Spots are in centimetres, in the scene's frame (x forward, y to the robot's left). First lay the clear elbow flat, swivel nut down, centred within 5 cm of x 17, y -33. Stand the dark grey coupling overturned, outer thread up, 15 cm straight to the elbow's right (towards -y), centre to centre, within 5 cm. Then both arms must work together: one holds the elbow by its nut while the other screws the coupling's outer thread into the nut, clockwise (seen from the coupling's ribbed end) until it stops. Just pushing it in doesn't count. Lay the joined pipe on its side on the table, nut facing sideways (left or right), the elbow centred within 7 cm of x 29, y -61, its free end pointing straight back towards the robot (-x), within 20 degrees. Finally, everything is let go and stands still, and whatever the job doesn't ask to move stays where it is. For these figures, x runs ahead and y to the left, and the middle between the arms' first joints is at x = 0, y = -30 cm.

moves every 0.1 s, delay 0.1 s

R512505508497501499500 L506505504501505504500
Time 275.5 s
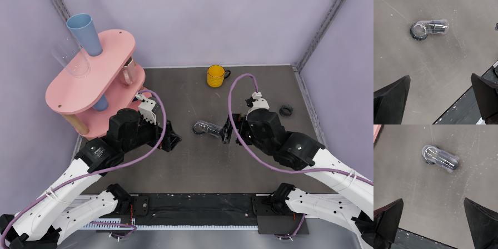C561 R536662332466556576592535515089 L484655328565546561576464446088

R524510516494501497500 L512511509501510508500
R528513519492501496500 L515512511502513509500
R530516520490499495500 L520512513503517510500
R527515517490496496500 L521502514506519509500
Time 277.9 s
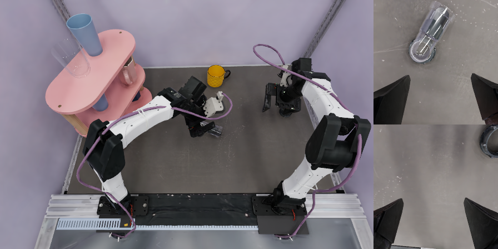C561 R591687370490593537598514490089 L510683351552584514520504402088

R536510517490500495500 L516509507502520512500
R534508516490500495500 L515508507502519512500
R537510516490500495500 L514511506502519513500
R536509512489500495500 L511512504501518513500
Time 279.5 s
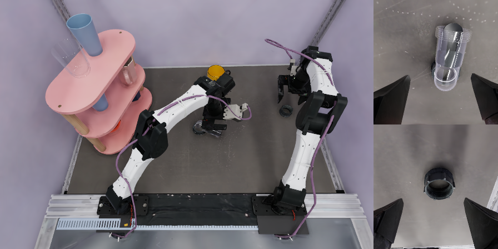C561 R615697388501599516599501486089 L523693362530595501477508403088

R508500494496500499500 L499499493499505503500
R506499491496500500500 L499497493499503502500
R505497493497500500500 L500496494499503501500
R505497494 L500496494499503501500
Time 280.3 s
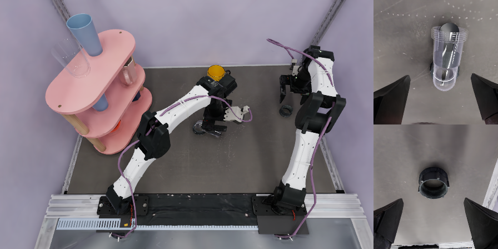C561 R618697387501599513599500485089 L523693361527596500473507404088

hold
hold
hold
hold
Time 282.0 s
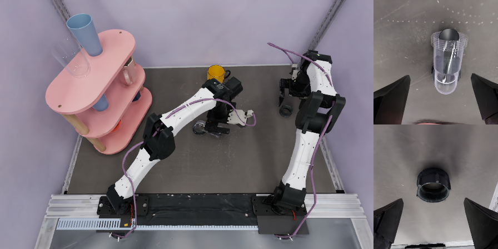C561 R617703384501600507597501476089 L526695360521598502468509406088

R502516500500515499500 L490515500505501511500
R504508502501510499500 L490513505504500507500
R504505500500506499500 L491515505503499505500
R503505498499505500500 L493515505502500504500
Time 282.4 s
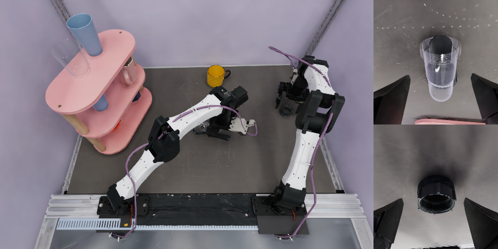C561 R616708384502600506593501464089 L525700357511599504465507407088

R503505497499504500500 L495513506503500503500
R503505497499504500500 L496510506503500502500
R503505497 L495512505502500503500
R501505497 L495512505502500503500
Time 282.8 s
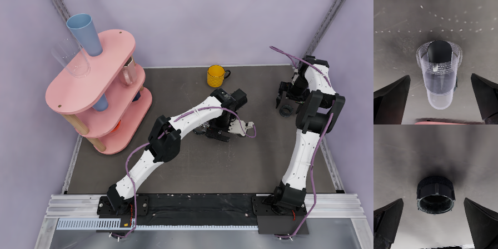C561 R616708384502600506592500462089 L525704357510599503465507407088

R500504497 L495511505502500503500
R499502498 L495512504502500503500
L494511503501500504500
L493509504502500504500
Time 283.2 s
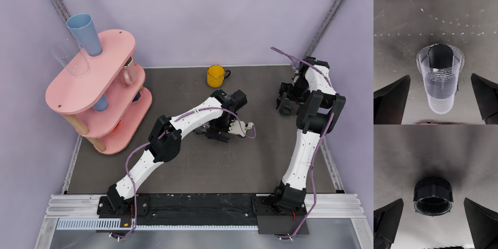C561 R617709384502600505592500460089 L525706358510599504465507407088

L494506504502500503500
L494503504502500503500
L494503504502500503500
L494502503
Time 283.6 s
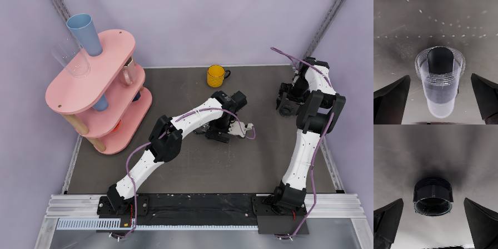C561 R617709384502600505592500460089 L525707358509600504465507407088

L495502502
L497502501
hold
hold
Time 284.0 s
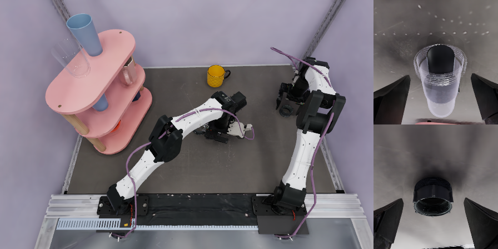C561 R617709384502600505592500460089 L524707359507600505464507407088

hold
hold
R499500500500499500460 L500500499500500499460
R499500500500499500460 L500500499500500499460
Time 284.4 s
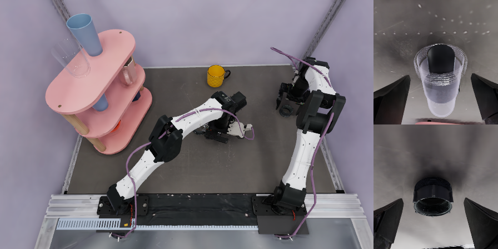C561 R617709384502600505592500460084 L524707359507600505464508407084

R499500500500499500460 L500500499500500499460
R500499501501500500460 L502495500500500499460
R500499501501500500460 L502495500500500499460
R499499501501500500460 L502495500500500499460
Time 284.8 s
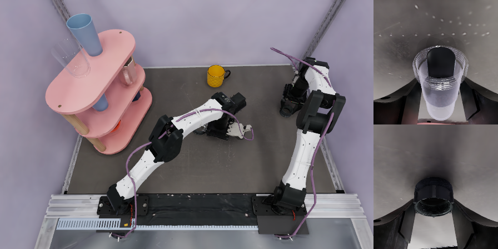C561 R617709383502600504592500460051 L523709358506600505464507407051

R499499501501500500460 L502495501
L502495500
L502496501
L502496500
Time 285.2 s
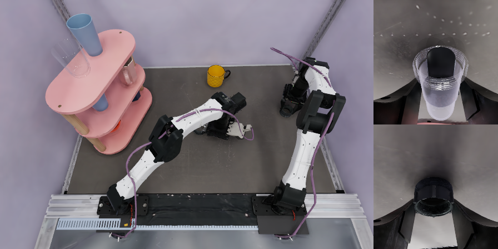C561 R617709383502600504592500460051 L523708359507600505464507407051

L501498500
hold
hold
R498479499501499500490 L500486498
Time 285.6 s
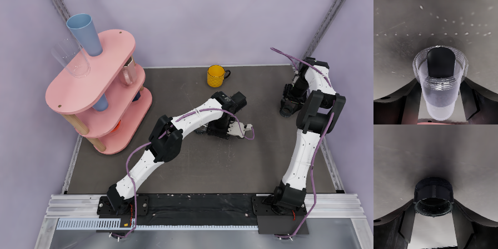C561 R617709383502600504592500460051 L524708359507600506464508407051

R496459498502499500490 L500473498
R493454495509495501490 L498469493500503500490
R490452494517491502490 L494477486499506501490
R485457490522488503490 L487494476497510505490
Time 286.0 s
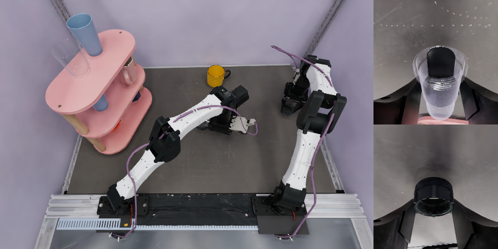C561 R616705382502600505592500461051 L526700360511599508464512407051

R485457497529486504490 L488493472498514503490
R488461506533486504490 L495487471500517500490
R489466509534486504490 L500485473502518496490
R489469509534486504490 L504486476503518495490
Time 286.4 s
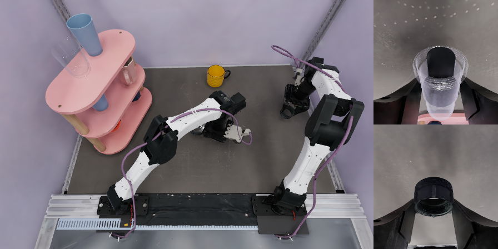C561 R611697374496598522596509473051 L519700352503600501454503411051

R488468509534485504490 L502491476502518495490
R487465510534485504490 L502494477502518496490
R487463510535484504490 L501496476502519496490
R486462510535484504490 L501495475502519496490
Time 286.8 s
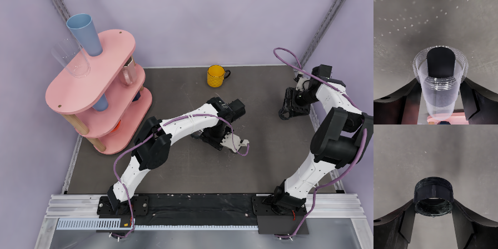C561 R607694370489590543597518487051 L518699345505600501440504420051

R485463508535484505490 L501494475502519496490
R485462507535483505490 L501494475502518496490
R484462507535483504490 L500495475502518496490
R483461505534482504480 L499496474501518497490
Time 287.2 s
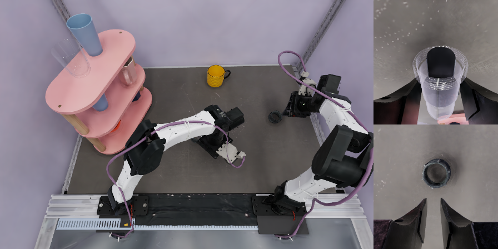C561 R603689367479576561597524503014 L517698338506600500428504431051

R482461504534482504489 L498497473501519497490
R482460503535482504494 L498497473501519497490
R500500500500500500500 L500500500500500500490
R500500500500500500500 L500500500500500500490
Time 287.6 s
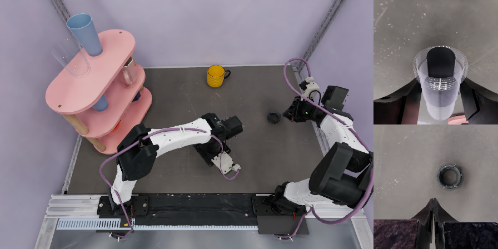C561 R599685364469560574595526519000 L515698331507600499418505443051

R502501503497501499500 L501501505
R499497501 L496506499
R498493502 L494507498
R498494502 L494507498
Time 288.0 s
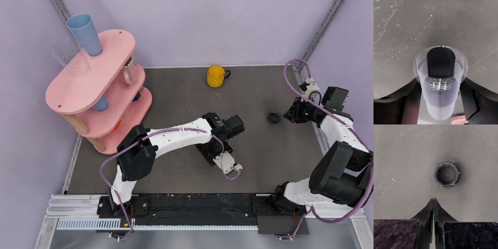C561 R601687364471562573595525517000 L517696331509600500418507444051

R497497505497494496540 L493507493499502502490
R497499508492490492540 L491508488499505502490
R497501511488486488540 L491507483499508502490
R498503513486483486540 L493502483500510500490
R499506509484483485540 L498495481501512497490
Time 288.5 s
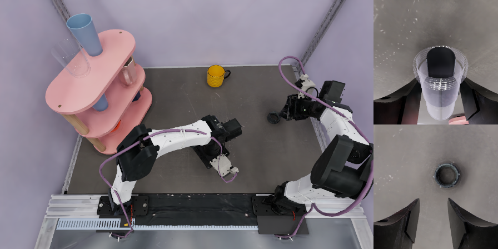C561 R600687366469569566595520523046 L514700329504600497416502445051

R500508506483482484535 L500493480502513496490
R500508504483482484513 L500495480501514496490
R500508503483482484507 L499497481501513497490
R500508503482482484500 L499499481501513498490
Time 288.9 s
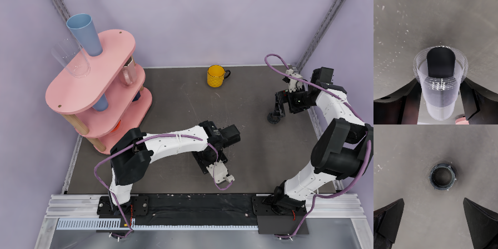C561 R600689370471582549593511536087 L513699324505600497411503455051

R501508503482482484500 L498500482501513498490
R501507503482482484500 L499502483501513498490
R501507502481483484500 L499503485500513498490
R502506501482484484500 L500509488500510497490
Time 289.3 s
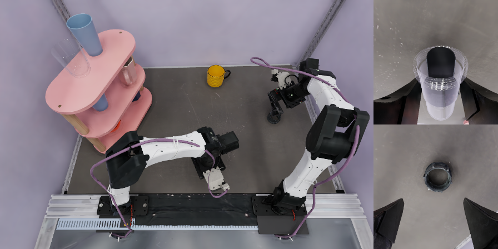C561 R601692373477592531586504550087 L512700320505600497406503465051

R502505500483485486500 L500513489500507497490
R502504497485487488500 L501514491501504497490
R502501495489491492500 L503509493501503497490
R502499495491493493500 L505506495501503497490
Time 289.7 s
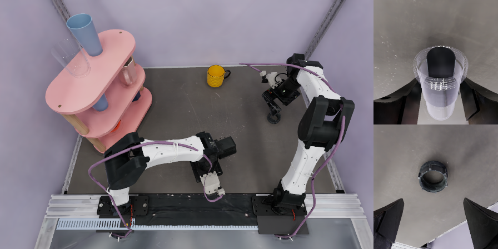C561 R601694375487598515579501561087 L510704317504600496405503470051

R501498496492494494500 L504506497501502497490
R500498500493493494500 L502509497
R498500501492493495500 L500511496
R498501500492493495500 L500512496
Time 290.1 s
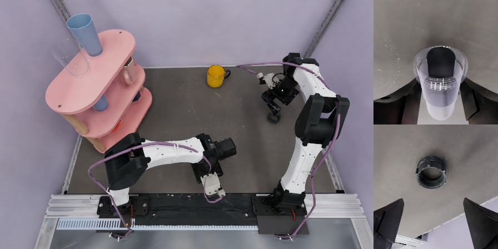C561 R602694375492599509576500565087 L511706317506600497405505470051

R499501500492494495500 L500512496
R499500498494495497500 L501510496
R499498498495496498500 L500508496
R499497497496498499500 L499507496
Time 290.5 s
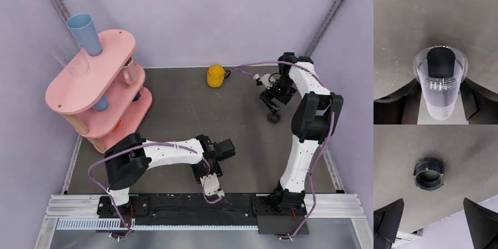C561 R602695376496600505573500568087 L511707317507600497405506470051

R498497498497498500500 L499507496
R498498499 L498507495
R497499499 L498507495
R497499499 L498506496
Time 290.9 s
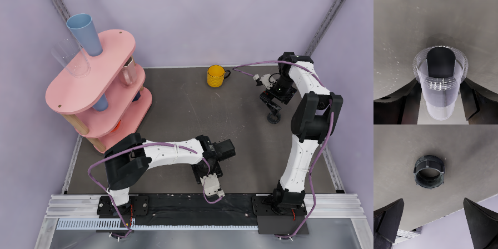C561 R603694376497600503572500569087 L512708317507600497405506471051

R497499498 L499504497
R498499498 L500502499
hold
hold
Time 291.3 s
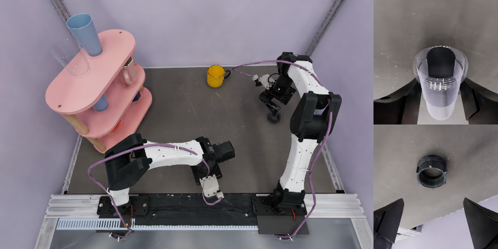C561 R602694376496600501571502570087 L511709316507600497404506472051

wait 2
R500511500501498500500
R500519499501496500500
R499526497500495500500
R499520498501496500500
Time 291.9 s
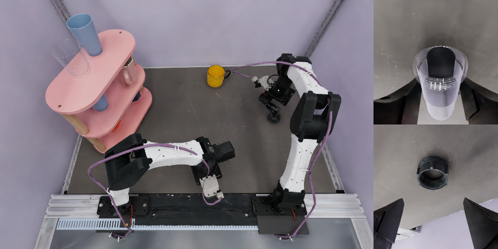C561 R602697375496600499570503571087 L511709316507600497404506472051

R499516503503496500500
R500513504504496500500
R499514502503496500500
R499513501503496500500
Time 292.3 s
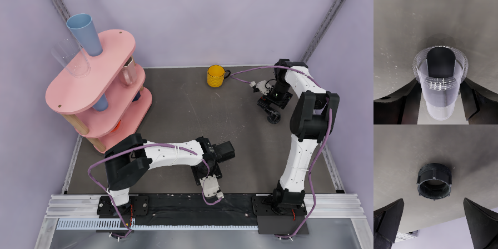C561 R602702374496600498568504574087 L511709316507600497404506472051

R499511501503497500500
R499510501503497500500
R499509501503497500500
R499508501503497500500
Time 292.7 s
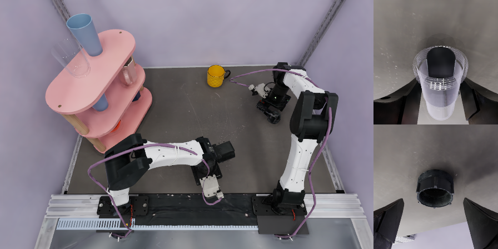C561 R602706374496600498565504576087 L511709316507600497404506472051

R499505501503498500500
R499502501
hold
hold
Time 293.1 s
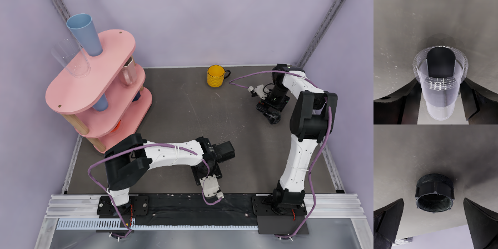C561 R602708374496600499564503577087 L511709316507600497404506472051

hold
R499498500
R499496502
R499494503
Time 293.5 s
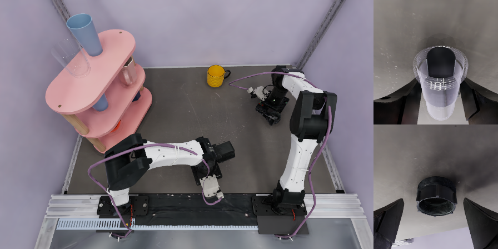C561 R602709373496600499564504577087 L511709316507600497404506472051

R500494502
R500495501
R500497500
hold
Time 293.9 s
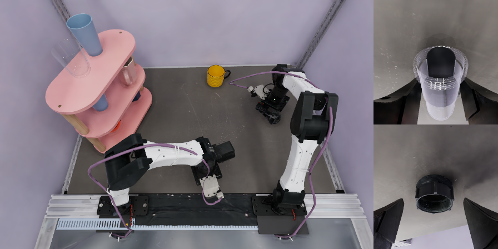C561 R602707374496600501564501577087 L511709316507600497404506472051

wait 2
R500504499
R501507500
R501507500
R501507500
R501506500
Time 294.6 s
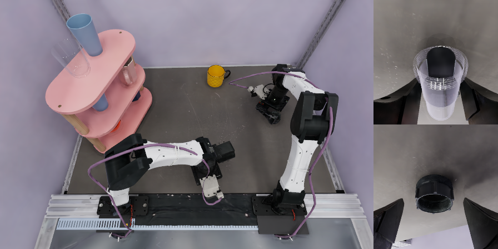C561 R602708374496600502564501577087 L511709316507600497404506472051

R501506500
R501506500
R501505500
R501505499
R500505499
R500505499
R500505499
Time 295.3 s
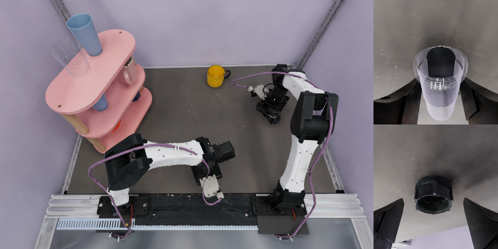C561 R602708375496600502564501577087 L511709316507600497404506472051

R500504499
R500504499
R500504499
R499504499
R499502499
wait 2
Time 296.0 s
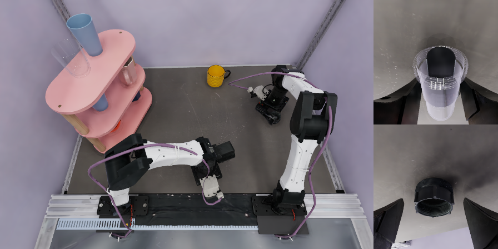C561 R602709374496600501564502577087 L511709316507600497404506472051

hold
R500499500500500500460
R500499500500500500460
R500499500500500500460
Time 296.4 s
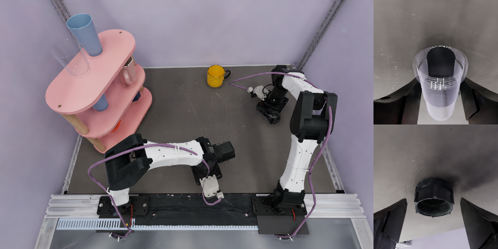C561 R602709374496600501564502577065 L511709316507600497404506472051

R500500500500500500460
R500500500500500500460
R500500500500500500460
hold
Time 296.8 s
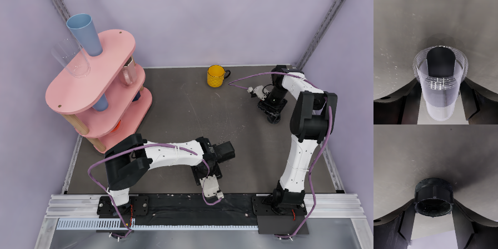C561 R602709374496600501564502577051 L511709316507600497404506472051

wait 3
L500500500500500500538
L500500500500500500538
L500500500500500500536
L503495502
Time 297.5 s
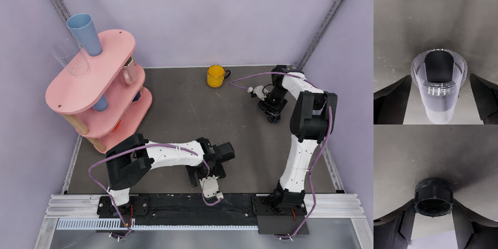C561 R602709374496600501564502577051 L511710316505600496404504472086

L505492503
L505492503
L505492502
L505492502
L504492503
L505477503
L504463503
L503450502
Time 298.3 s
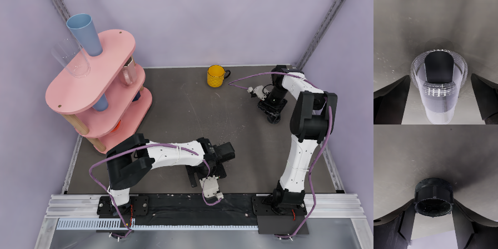C561 R602709374496600501564502577051 L512709316506600496404505472088

L497460500
L492472500494495502500
L489484500489490503500
L491489501484484502500
